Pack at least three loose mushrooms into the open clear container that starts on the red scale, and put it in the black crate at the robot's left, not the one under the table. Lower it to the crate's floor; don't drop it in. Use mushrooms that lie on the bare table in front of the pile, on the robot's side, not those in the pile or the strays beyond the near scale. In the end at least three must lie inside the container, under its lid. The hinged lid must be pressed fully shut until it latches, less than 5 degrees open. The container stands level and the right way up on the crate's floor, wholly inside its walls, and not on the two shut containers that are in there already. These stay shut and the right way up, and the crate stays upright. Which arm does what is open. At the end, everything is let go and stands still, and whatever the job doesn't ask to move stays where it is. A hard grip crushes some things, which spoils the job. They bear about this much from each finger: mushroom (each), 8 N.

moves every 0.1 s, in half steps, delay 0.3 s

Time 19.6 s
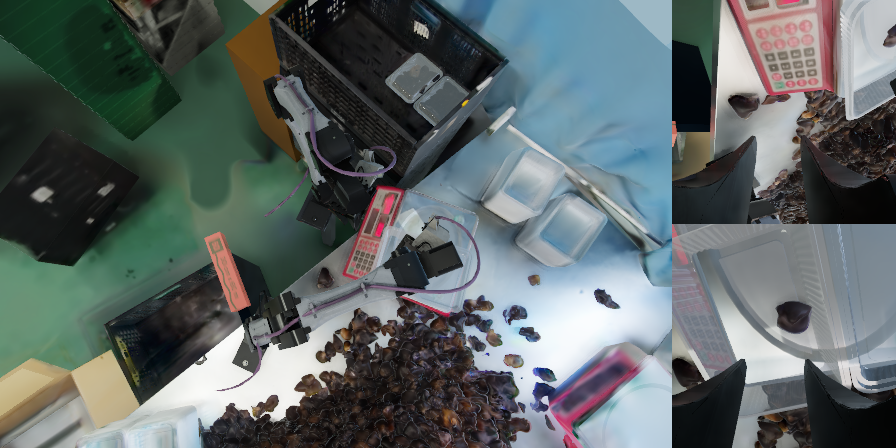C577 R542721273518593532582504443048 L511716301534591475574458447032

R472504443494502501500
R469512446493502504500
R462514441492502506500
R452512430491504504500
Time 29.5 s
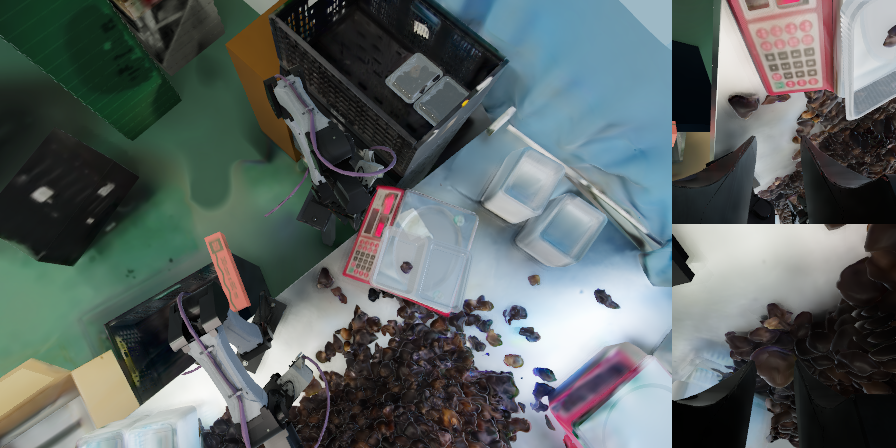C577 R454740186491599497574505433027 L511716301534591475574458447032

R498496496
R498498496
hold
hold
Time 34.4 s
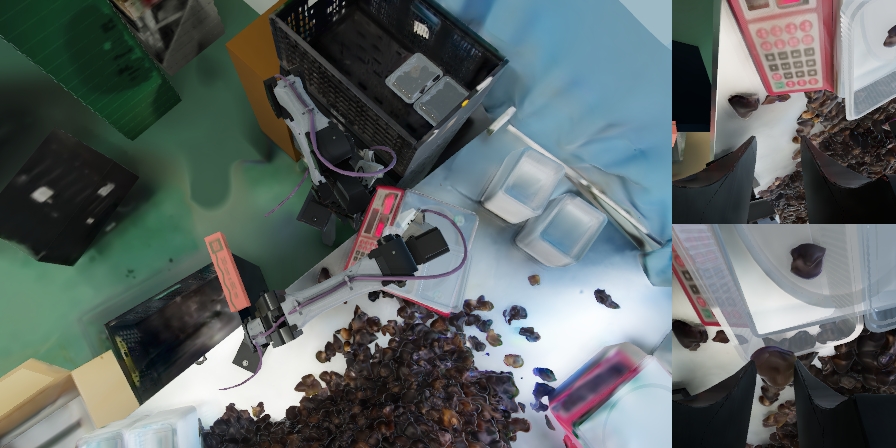C577 R536716271519597515581493442027 L511716301534591475574458447032

R542526573508500503500
R522528554505500506500
R509544536504500507500
R501550524503502505500
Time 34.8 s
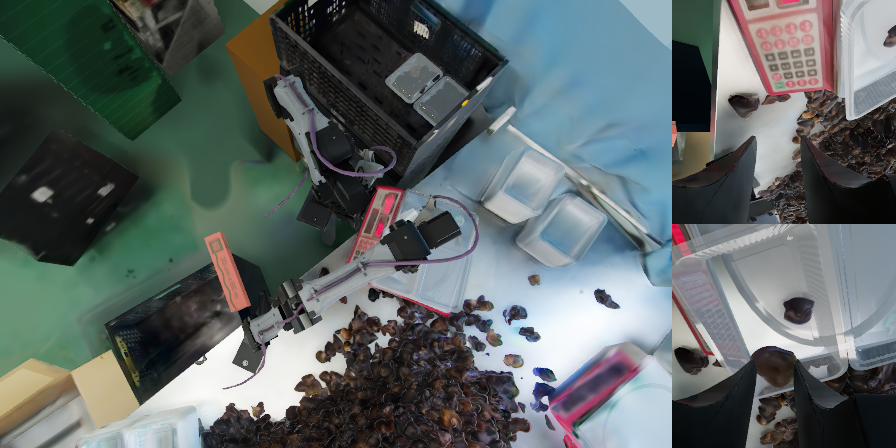C577 R542716278521596517581492442027 L511716301534591475574458447032

R497558521502502508500
R482550513499502512500
R484536512502500508500
R482534509502500508500
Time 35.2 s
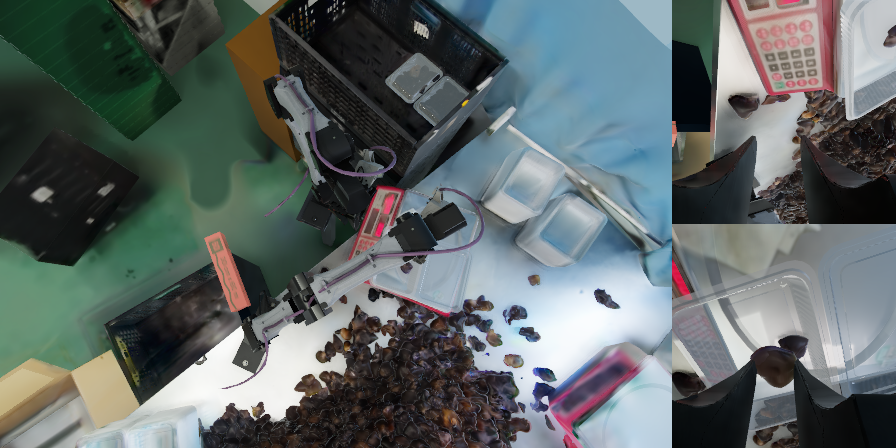C577 R548721284523596519581492443027 L511716301534591475574458447032

R479528508502500508500
R479520508503500505500
R482516509
R480514510
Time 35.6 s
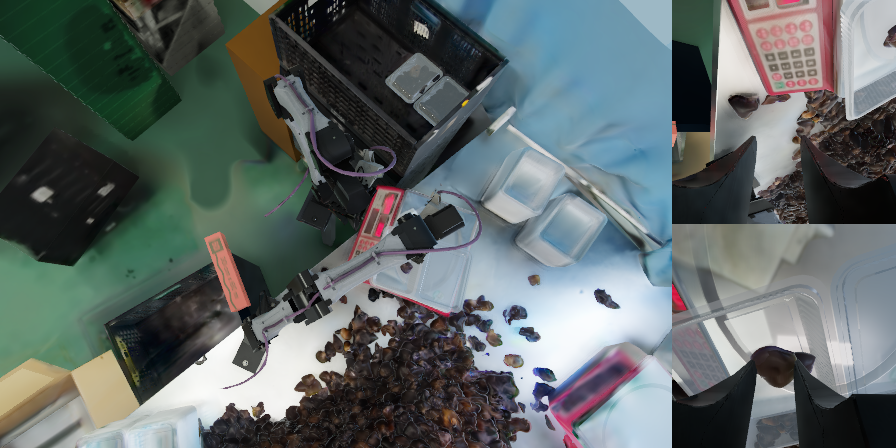C577 R548727285521596518582493443027 L511716301534591475574458447032

R479512508
R479506508504500505513
R479502508504500505513
R482498509504500503508
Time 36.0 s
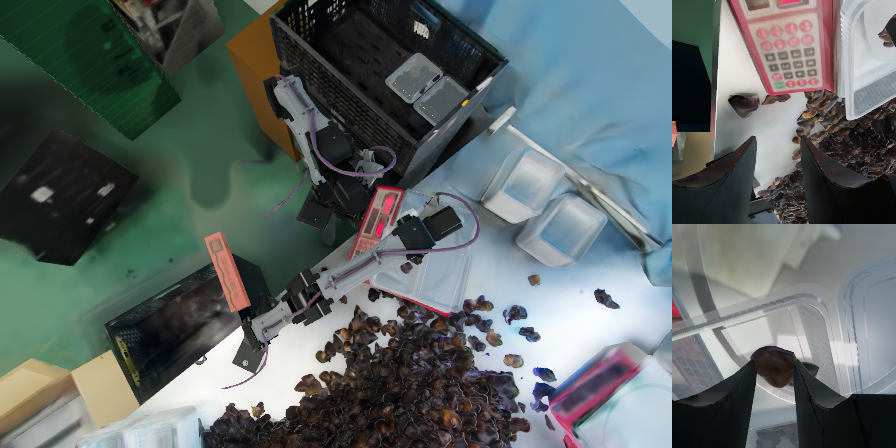C577 R548730285521596518582493443027 L511716301534591475574458447032

R482498509
R482500509
R482500509
R485500510
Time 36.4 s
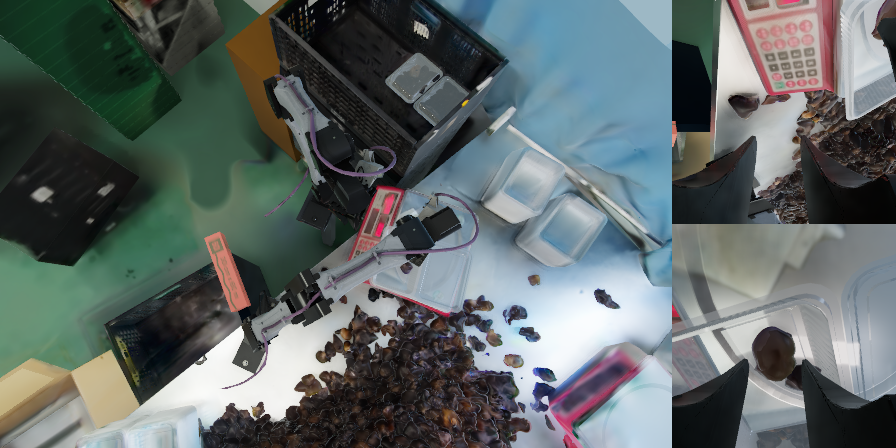C577 R548731285520596518582493443040 L511716301534591475574458447032

R490500507
R495500503
hold
hold
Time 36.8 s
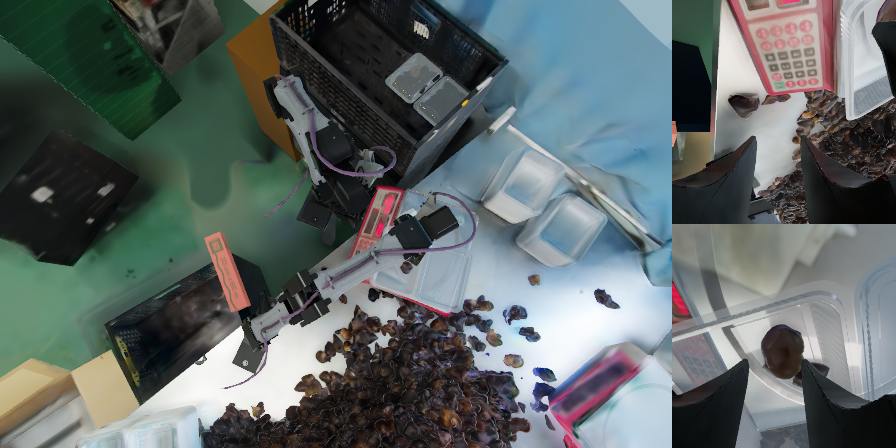C577 R546731285520596518582494443040 L511716301534591475574458447032

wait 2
R502464499
R502428499503500496500
R496410482506500490527
R482428460507498492527
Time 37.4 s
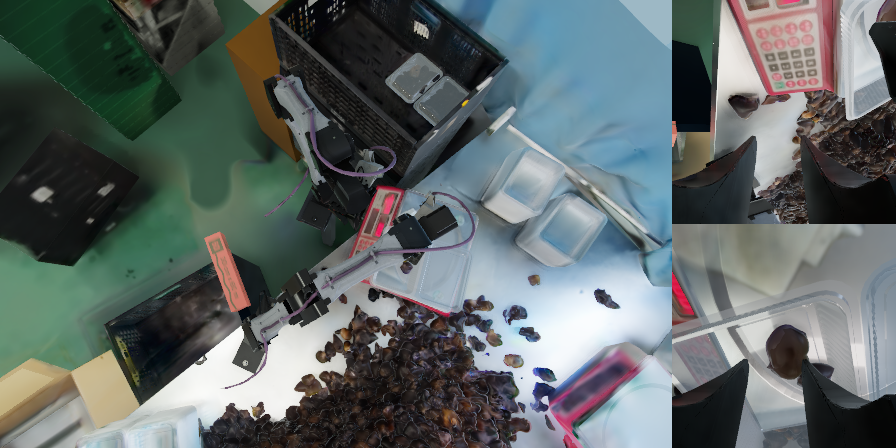C577 R545731285518597518582496442040 L511716301534591475574458447032

R459464435502498499514
R453486423499496503500
R456504419
R475514443497494504500
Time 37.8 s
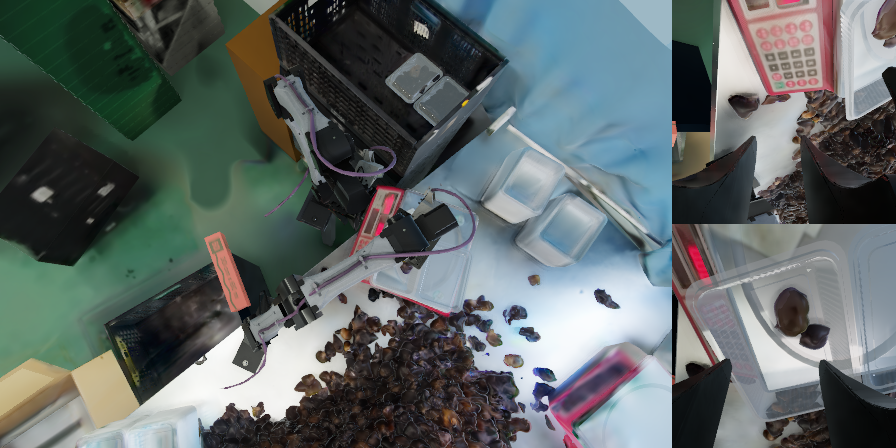C577 R541718283521595521582495443066 L511716301534591475574458447032

R473516444497494504500
R468518440499494503500
R457516425500494504500
R473506444
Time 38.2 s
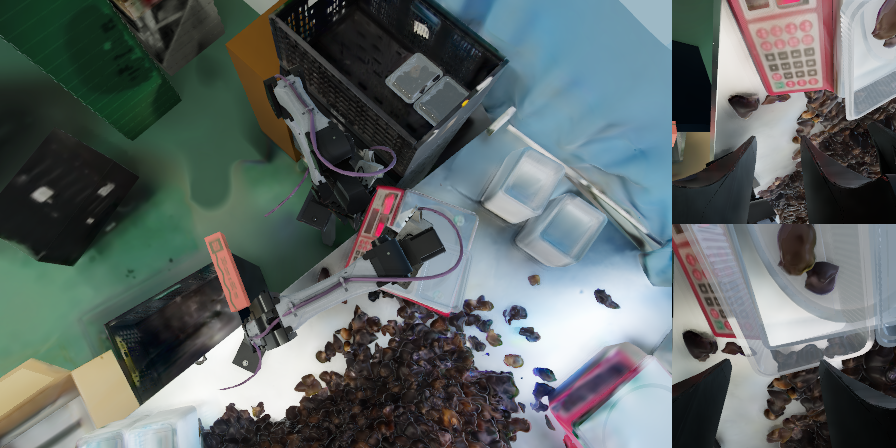C577 R533716272520596522582496443066 L511716301534591475574458447032

R475510448500494500500
R467520442499492503500
R456526428498494505500
R474518446499494503500
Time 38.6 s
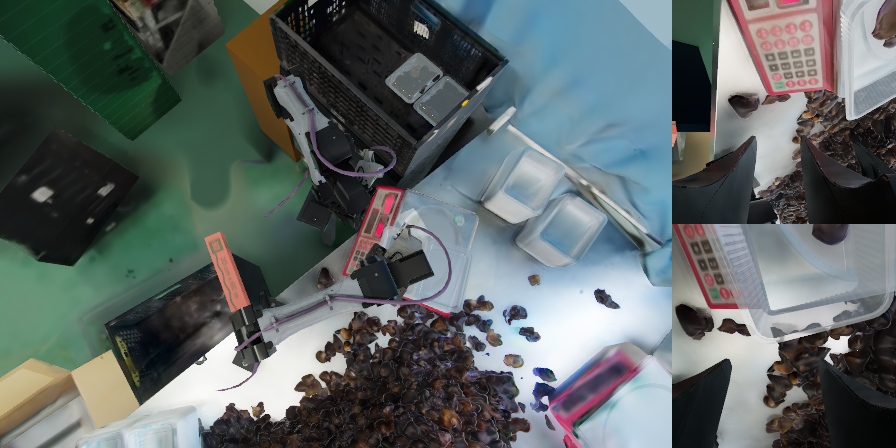C577 R526717263519596522583497444066 L511716301534591475574458447032

R475520450500492500500
R471530445501492502500
R458538432500492504500
R474526451499492503500
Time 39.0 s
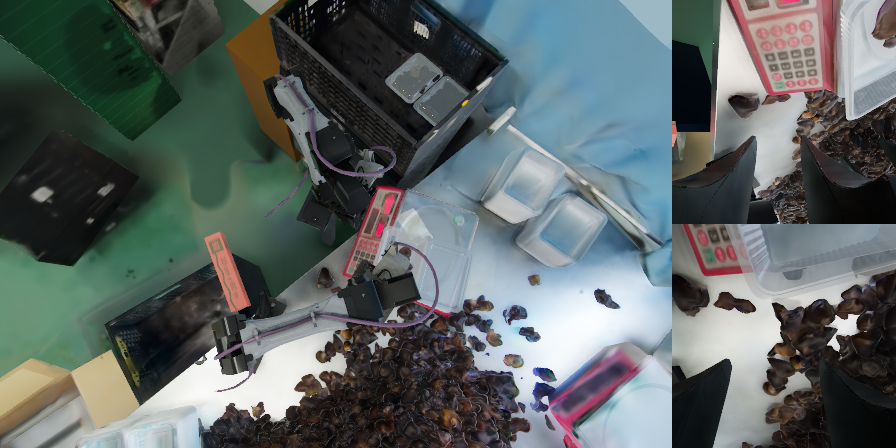C577 R519720254518596523583497445066 L511716301534591475574458447032

R474530455501492502500
R471538450501492502500
R460546437500492504500
R474534455499492503500
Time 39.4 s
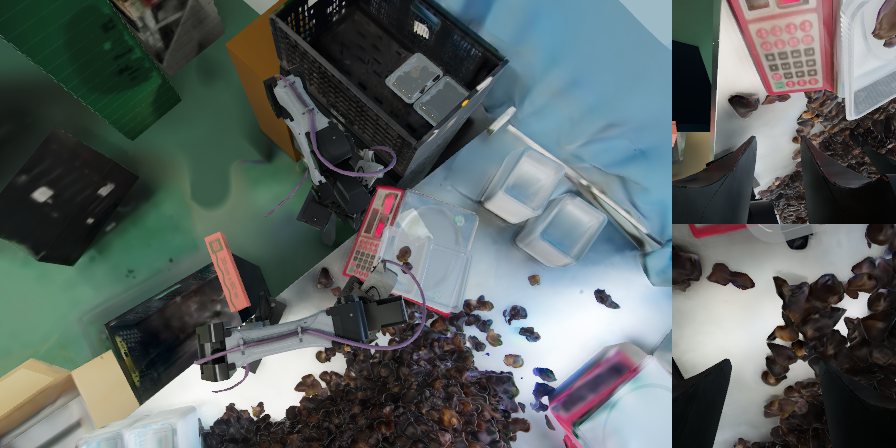C577 R513724245517596523584498445066 L511716301534591475574458447032

R474534457501490502500
R471540450501492502500
R461548439502492504500
R473536458502490504500
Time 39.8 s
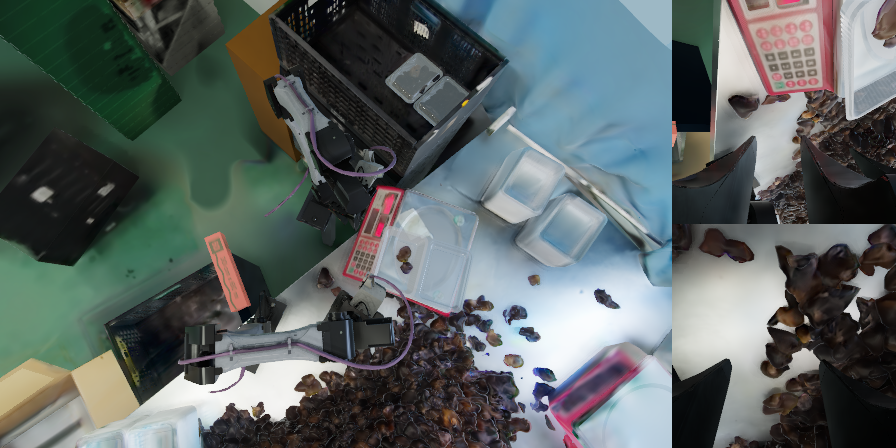C577 R507729237516596524584499447066 L511716301534591475574458447032

R473536458502490504500
R471540454503490501500
R466544448501492502500
R471536459501490502500
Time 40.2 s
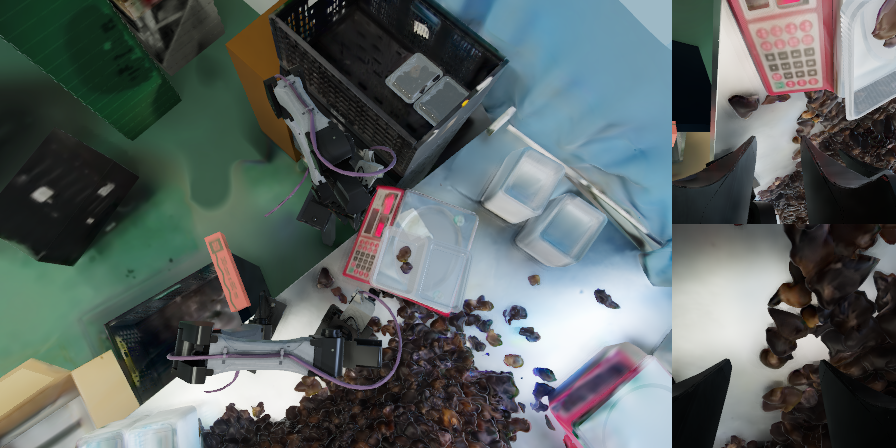C577 R501735229516596524585500447066 L511716301534591475574458447032

R476530465501488502500
R481526471503490501500
R485524474503490501500
R488520479504492503500
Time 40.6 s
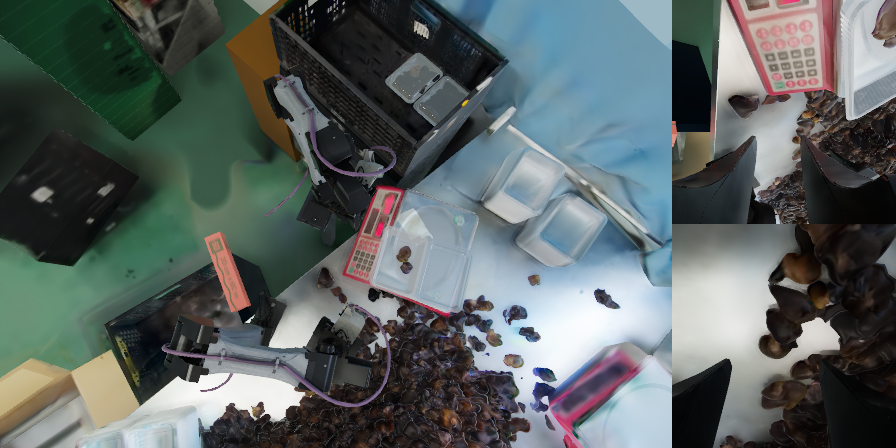C577 R495741222515596525585500448066 L511716301534591475574458447032

R489518483504494503500
R490516485504494503500
R488518486502496504500
R488518486502496504500
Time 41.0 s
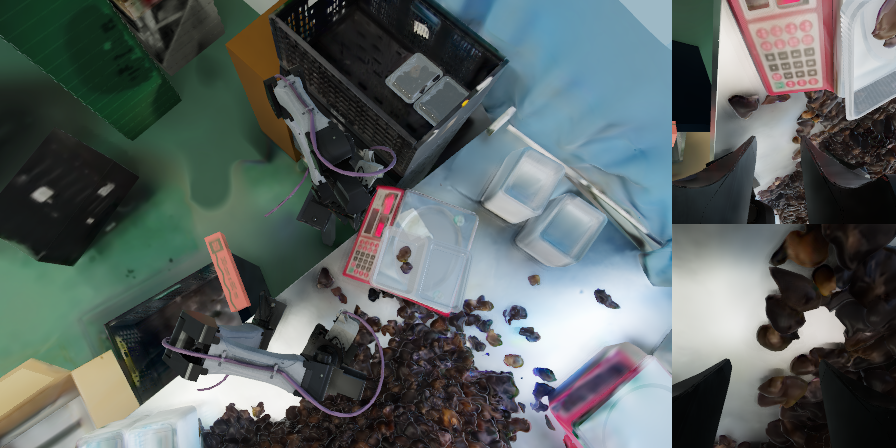C577 R493744218515596525586500450066 L511716301534591475574458447032

R488518486
R492512488
R494510492
R497508495
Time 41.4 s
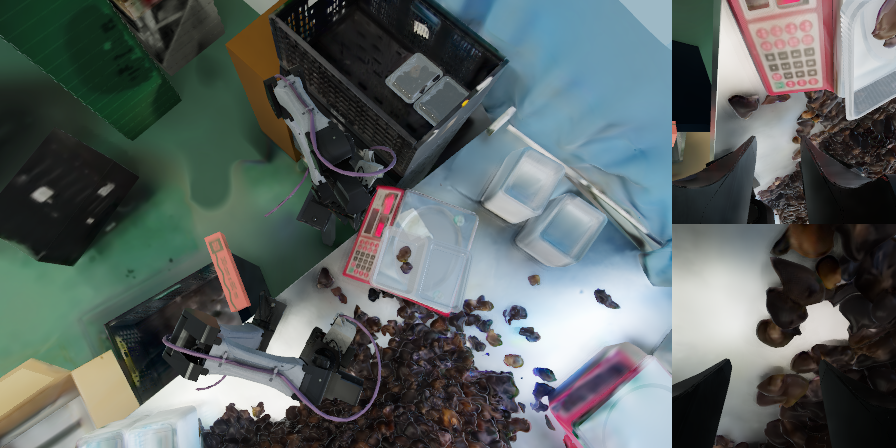C577 R491745216515596526587500450066 L511716301534591475574458447032

R496508495
R496508497
R496508497
R496508497
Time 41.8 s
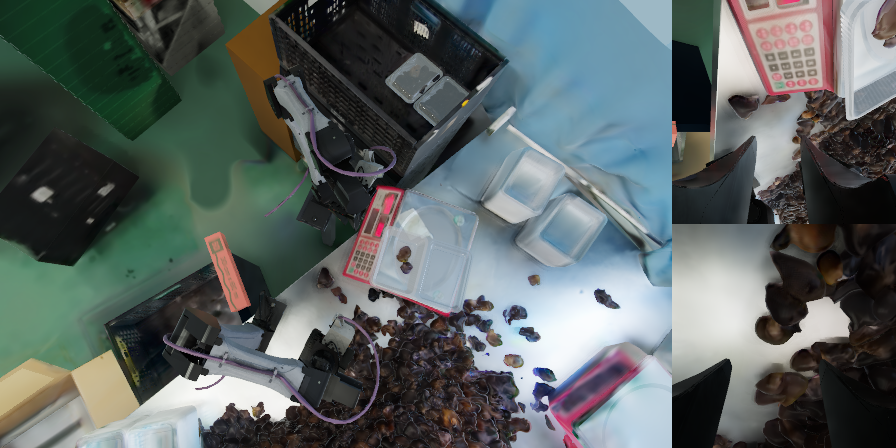C577 R491746215515596525587500451066 L511716301534591475574458447032

R497508499
R498506501
hold
hold
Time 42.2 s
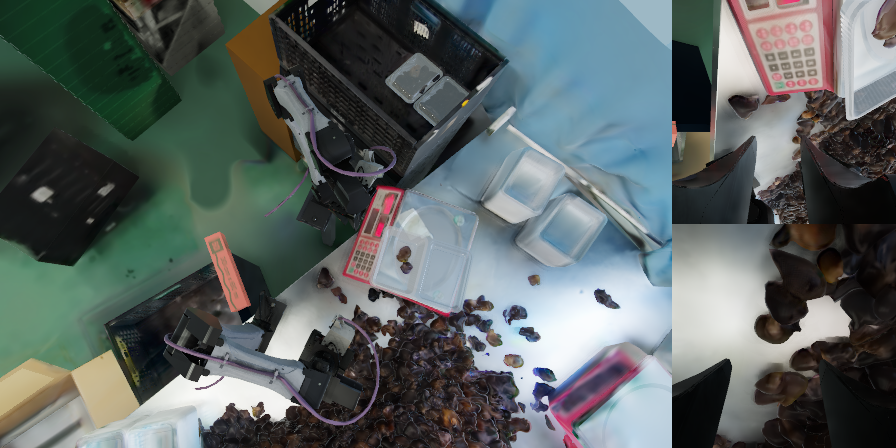C577 R491746214514596526587500451066 L511716301534591475574458447032

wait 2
R500524500500502500500
R501548502500506500500
R496556502501506502500
R495552503502504504500
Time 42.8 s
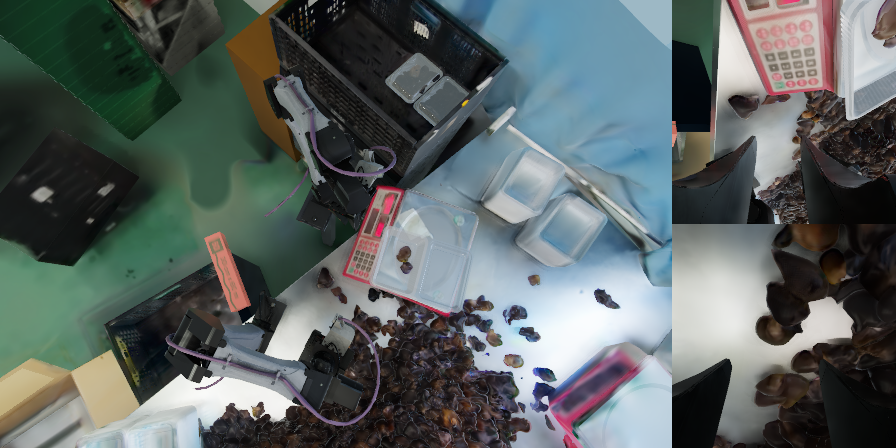C577 R491747215513596527587501452066 L511716301534591475574458447032

R496540502502504504495
R496534502502504504495
R498526501501504502495
R498520501501504502495
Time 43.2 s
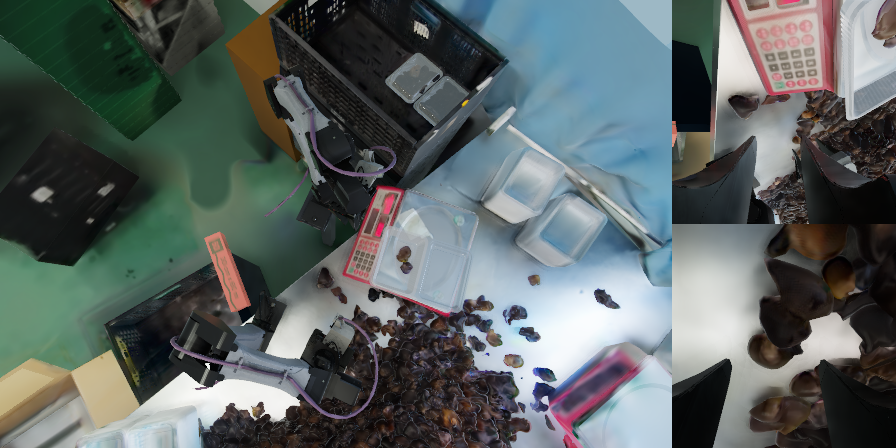C577 R491756214514595526587500451065 L511716301534591475574458447032

R498514501500504500495
R498508501
R500504500500504500495
R500500500500504500495
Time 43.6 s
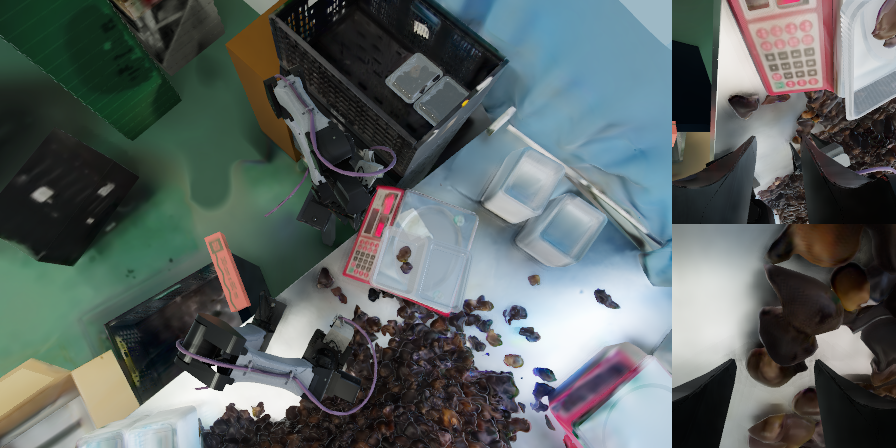C577 R491761215514595527587501451058 L511716301534591475574458447032

R500500500501504502495
R500500500501504502495
R500500500501504502495
R498500501501504502495
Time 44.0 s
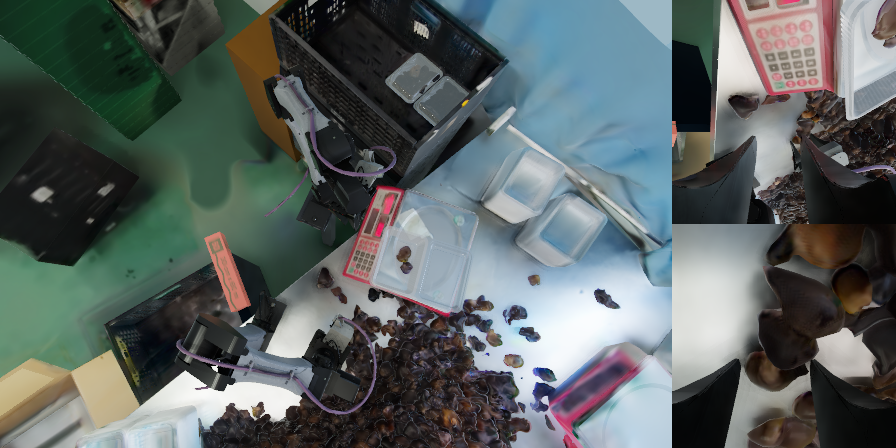C577 R491761215514595526587501451052 L511716301534591475574458447032

R498500501501502502495
R498500501501502502495
R500500500500500500495
R500500500500500500495
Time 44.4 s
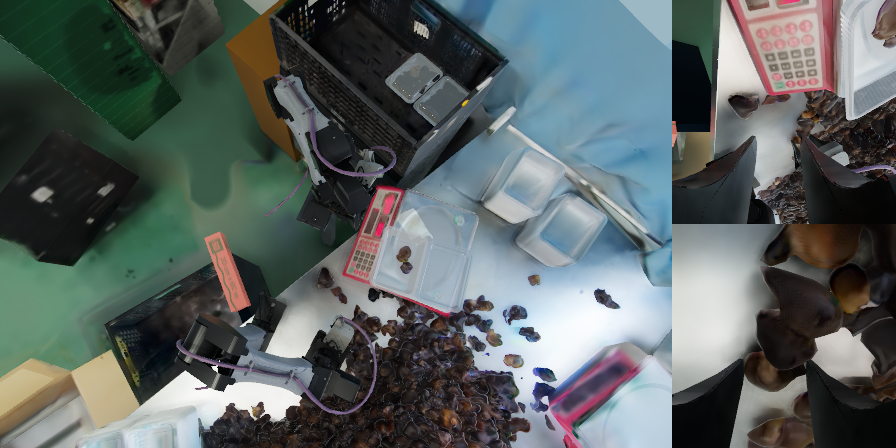C577 R491761214514595526587501450045 L511716301534591475574458447032

hold
hold
hold
hold
